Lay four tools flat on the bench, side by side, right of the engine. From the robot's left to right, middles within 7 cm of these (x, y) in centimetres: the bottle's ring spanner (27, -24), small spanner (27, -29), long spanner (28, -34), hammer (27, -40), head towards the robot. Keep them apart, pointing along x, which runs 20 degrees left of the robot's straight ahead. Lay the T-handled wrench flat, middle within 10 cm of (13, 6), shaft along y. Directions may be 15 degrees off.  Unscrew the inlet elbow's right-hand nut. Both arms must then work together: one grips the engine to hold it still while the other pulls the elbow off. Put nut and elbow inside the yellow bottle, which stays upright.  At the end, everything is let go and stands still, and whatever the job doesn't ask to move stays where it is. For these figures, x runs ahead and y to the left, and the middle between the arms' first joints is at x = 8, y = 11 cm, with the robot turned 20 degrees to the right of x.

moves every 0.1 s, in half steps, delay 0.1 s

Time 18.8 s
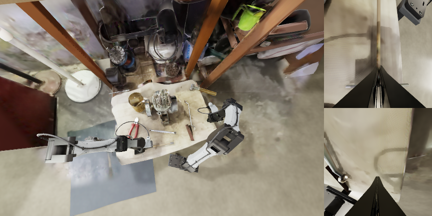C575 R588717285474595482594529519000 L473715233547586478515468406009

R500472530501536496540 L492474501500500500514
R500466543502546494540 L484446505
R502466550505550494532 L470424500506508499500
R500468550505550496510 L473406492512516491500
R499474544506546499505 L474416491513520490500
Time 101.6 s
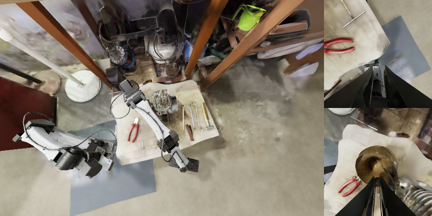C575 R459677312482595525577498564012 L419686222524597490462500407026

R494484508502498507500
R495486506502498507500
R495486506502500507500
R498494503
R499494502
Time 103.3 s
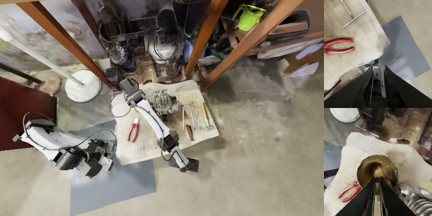C575 R455678316476593528576500564012 L419686222524597490462500407026

R498576499488500489500
R501568496490500490500
R502562494490500490500
R505558494490502490500
R505558494490502490500
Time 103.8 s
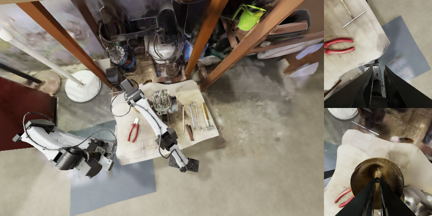C575 R454684317477594526576501564012 L419686222524597490462500407026

R505554494490502490500
R508554493490502490500
R508554493490502490500
R508546493492502491500
R508542493493502492500
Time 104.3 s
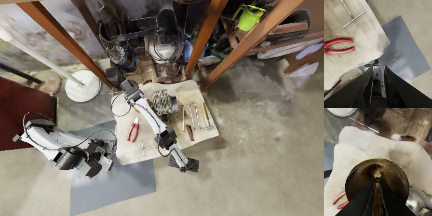C575 R454688317478594525576501564012 L419686222524597490462500407026

R506540492492502494500
R508540489492502491500
R508536489492502491514
R509536492492502491509
R509532492492502494500
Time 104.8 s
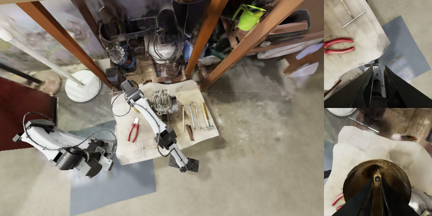C575 R454689318479595524577501564019 L419686222524597490462500407026

R508526493494502495500
R504512495
hold
hold
hold
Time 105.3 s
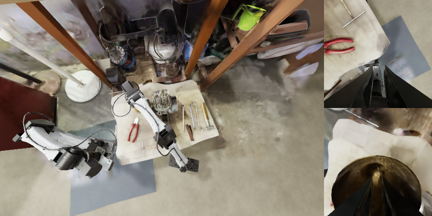C575 R455693316481596521577501564022 L419686222524597490462500407026

hold
hold
hold
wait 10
R502470497503500502500 L512492504503490500505
R505440494508500506500 L523484510504480498505
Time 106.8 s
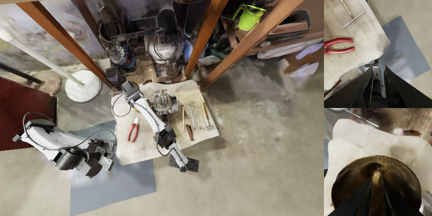C575 R455693316481596521577501564021 L419686222524597490462500407027

R505412494513500510500 L538476516506470495500
R506382492516498512500 L550466523508460489500
R505378494518498513500 L544470521508464489500
R508366496521502516500 L547470524510464487500
R516360492519506515500 L551470526509460484500
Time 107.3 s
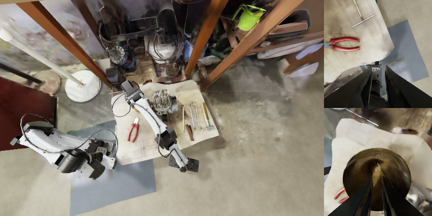C575 R457687314482596521577501564021 L424684224525597498477504403030

R520364490518508513500 L552470524508462483500
R527362491521514516500 L551472526508462483500
R539366485521518516500 L551472529509462482500
R548366476519520515500 L553470530509462482500
R557374471518520513519 L553472533509462482500
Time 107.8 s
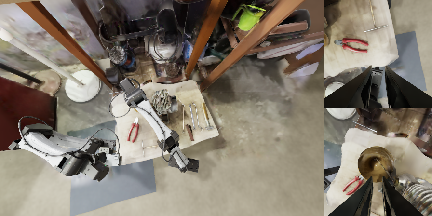C575 R460671311480594526580501559021 L431681227529595509497510401030

R563390470516520512519 L553470533510462480500
R564400468516520509510 L552470534510462480500
R567404468517518511500 L552470534510462480500
R568406467518518509500 L552470537511460478500
R571406466520518510500 L552472537513462480500
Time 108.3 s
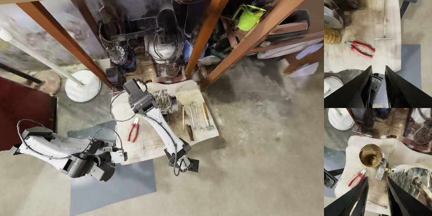C575 R471654305479591535586501550039 L440678231533592520518514403030

R575408471521516509500 L553472540513460480500
R579416472521516509500 L553472540511462478500
R581420473521516509500 L551470542511462478500
R585430474520516507500 L550470540513462480500
R588438477518516506500 L551470542513462480500
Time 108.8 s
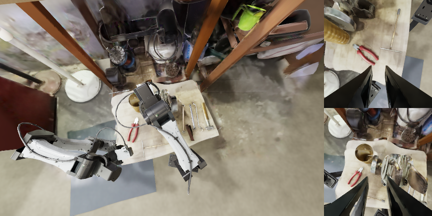C575 R485642299480587544591500542039 L448676236535588532539518410030

R591446479516516505500 L550472543513460480500
R592466485513518502500 L550472546511460478500
R592480487512518501500 L552470544513460477500
R590492491509518502500 L549470545513462480500
R573512503506514502500 L554470548514458478500
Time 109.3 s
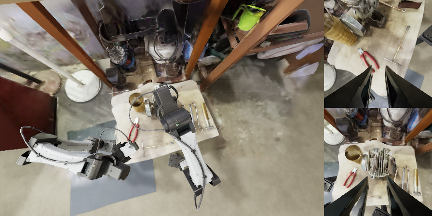C575 R504638297485585550596500528039 L457674241534583545558519421030

R555528514504512501500 L562470554515452477500
R528522506 L566468558517448475500
R512504497 L565468560518446473500
R503482492508496503500 L561470562518446473500
R502478494509496504500 L557470564518446473500
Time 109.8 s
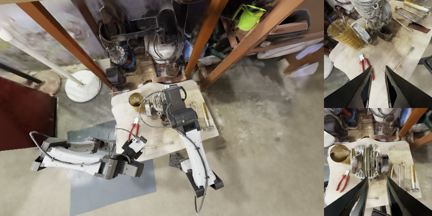C575 R512645299491586549598499521039 L470671249528576559579516441030

R503476492509496504500 L557472564519446472500
R503478492509498504500 L556472562520448470500
R502480491508498503500 L556474562519448469500
R499488494 L553476563520448467500
L551478562521450466500
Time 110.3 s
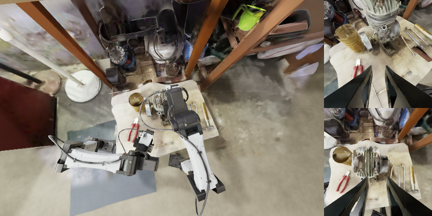C575 R513642299490584553598499521039 L482669258517568571595507470030

L548480562521452466500
L546482562522452464500
L543482563522454464500
L529486547519466472500
L523488543519472472500
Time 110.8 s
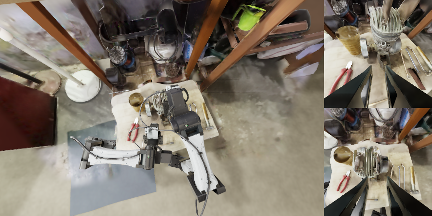C575 R513642298489584553598499522039 L492668267507559580600492498030

L518486542518474473500
L519488545518474476500
L514492538515480484500
L512494534514484488500
L509494532513486490500
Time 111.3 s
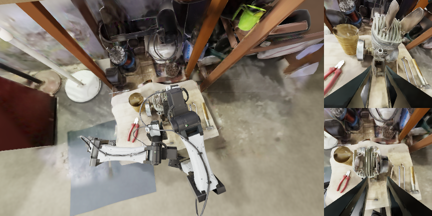C575 R513642298489584553598499522039 L496667272503554584597478510030

L507494533513486490500
L506498535512488491500
L507498533512488491500
L506498532512490494500
L505498526511492496500
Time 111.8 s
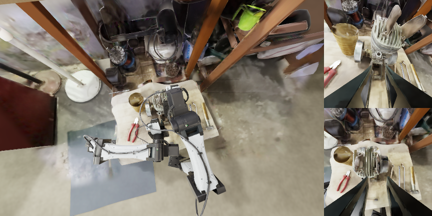C575 R513642298489584553598499522039 L497667275501552586595472516030

L503496520510494497500
L502496517510496497500
L503496515508496499500
L503496515508496499500
L502496514507496500500
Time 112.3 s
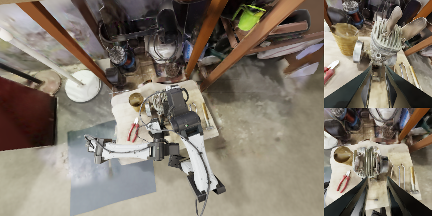C575 R513642298489584553598499522039 L497667276501551586594470517030

L500498513507496500500
L500498510
L498498506
hold
hold
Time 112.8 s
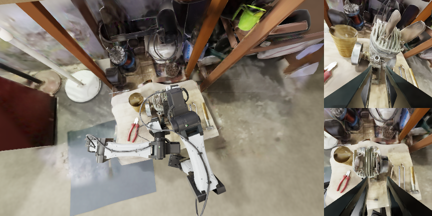C575 R513642298489584553598499522039 L498667278500547588593468517030

hold
hold
R499514512 L499502514
R497530520 L495504529
R497540523 L492508534
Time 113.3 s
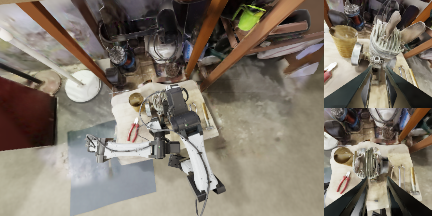C575 R513642300489583554598499522039 L498667279500547588593468518030

R498540519 L487506528500504507500
R499530514 L488492513499506504500
R499526512 L487482508
R499522512 L488478506
R498522509 L488480509
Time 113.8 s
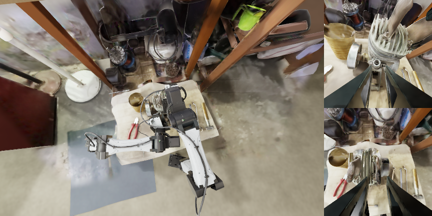C575 R512648303489583554598499521039 L498672284498547588594470518030

R498520509 L488484506
R499514504 L488486509
R500510503 L488486509
R499508502 L488484509
R499506502 L489482504
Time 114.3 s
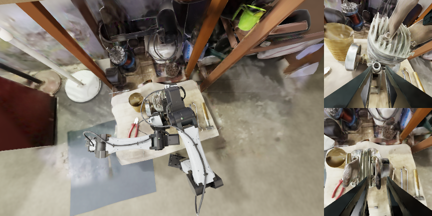C575 R512650305489584554598499521039 L498673287498547588594470517030

R499506502 L489480502
R499506502 L489480502
R500506500 L489480502
L489480502
L489480502
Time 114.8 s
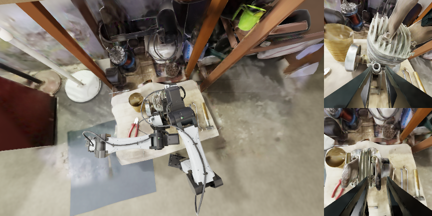C575 R512651305489584553598499521039 L498673287499547588594471517030

L491484498
L496492495
L499502494
L502506494
L504504495
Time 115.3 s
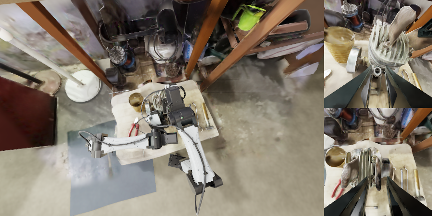C575 R512651305489584553598499522039 L496670288500547588594469517030

L504502495
L502500497
L502500497
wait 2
R500498500500500500461 L501500498500500500470
R500498500500500500461 L501500498500500500470
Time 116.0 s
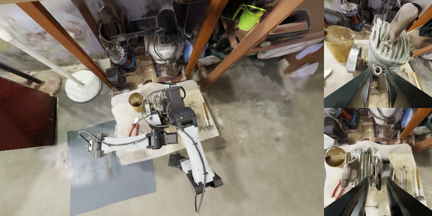C575 R512651305489584553598499522028 L496671288499548588594470517023

R500498500500500500484 L503498500501500498486
R496498499500498500490 L503498500500498500486
R496498499500498500490 L502498501500498500486
R497498500500498500490 L504498501
L504498501
